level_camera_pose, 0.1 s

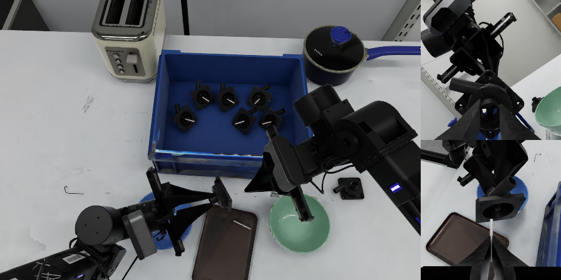R 73 568 186, -72 66 -20, -26 1 97, 1. L -8 582 167, 96 -20 20, 28 65 -71, 17. Camera 776, 0 90 44, 100 0 0
R518642296428566480474501597001 L498646292596480520528565429017

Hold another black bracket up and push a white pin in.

R517644296433572482474501597000 L498646292598483513521572434000
